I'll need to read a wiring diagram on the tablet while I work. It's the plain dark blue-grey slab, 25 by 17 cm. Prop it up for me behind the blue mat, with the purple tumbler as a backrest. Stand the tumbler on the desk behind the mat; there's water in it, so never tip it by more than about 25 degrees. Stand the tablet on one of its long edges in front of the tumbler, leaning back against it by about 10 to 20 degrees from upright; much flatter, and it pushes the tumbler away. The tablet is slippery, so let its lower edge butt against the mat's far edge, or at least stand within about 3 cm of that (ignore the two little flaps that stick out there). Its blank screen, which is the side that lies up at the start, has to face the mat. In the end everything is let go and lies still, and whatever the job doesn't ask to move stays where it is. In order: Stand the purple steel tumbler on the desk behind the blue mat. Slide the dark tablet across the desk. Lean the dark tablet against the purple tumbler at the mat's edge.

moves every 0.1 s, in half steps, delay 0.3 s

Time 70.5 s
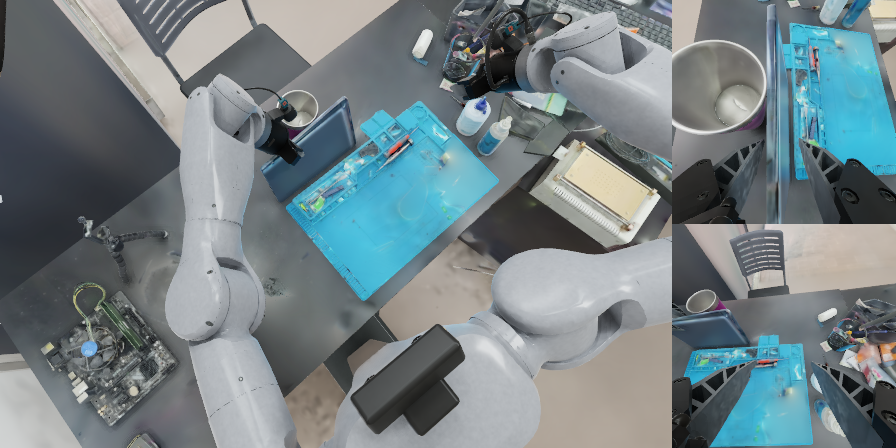C576 R567671370461582543580507560063e636604279 L483706347538591517565487425040e464643259

L465410473
L460412457
L463418444
L471442450
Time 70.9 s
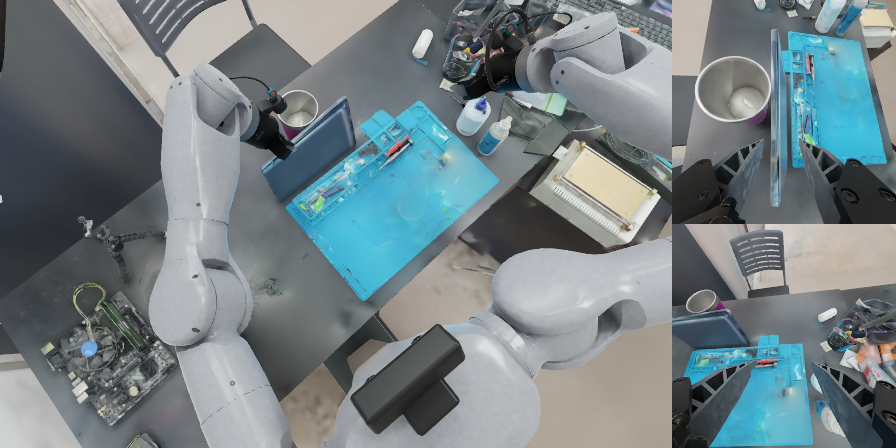C576 R567671370461582543580507560063e636604279 L480697345539591517565486425040e460640258

L480462460
L490482477
L493490492
L498494499
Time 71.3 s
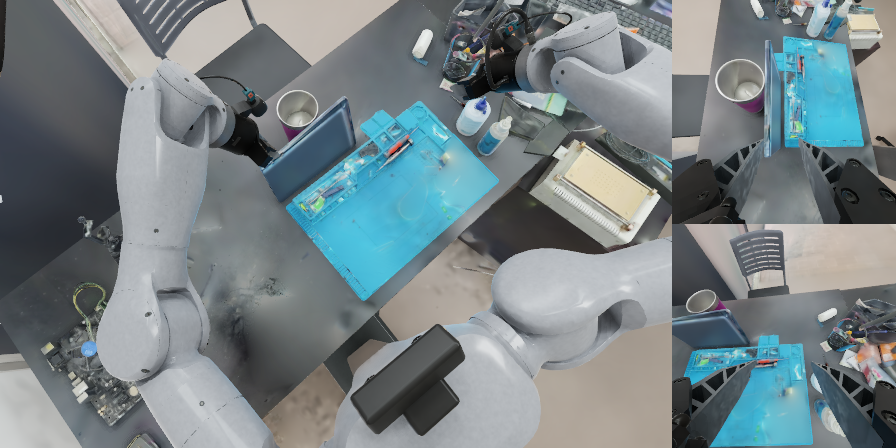C576 R567671370461582543580507560063e636604279 L473681334538591517565487425040e446636249

L500496500
L497496500
L497496500
L497496500
